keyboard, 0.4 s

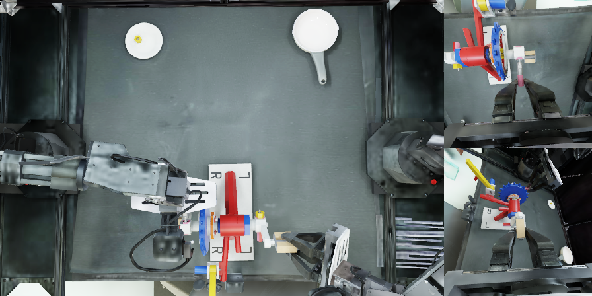R 120 612 -146, -76 58 28, 0 -43 90, 16. L -87 658 -66, 2 97 -23, -100 2 -3, 13. Camera 832, -1 100 6, 100 1 0

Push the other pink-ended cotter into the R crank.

R> x1 L> s1 x13
